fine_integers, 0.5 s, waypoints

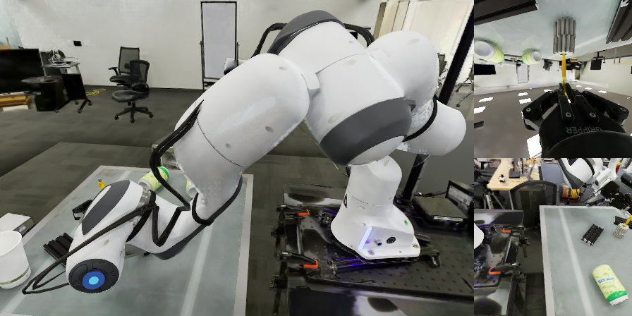R 696 62 145, 49 -84 -24, 86 50 0, 14. Camera 287 593 573, 9 -88 -47, -99 -11 1
69596,6176,14514,9323,16237,-7343,1363

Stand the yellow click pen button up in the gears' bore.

69825,6098,12619,9371,16280,-7331,5
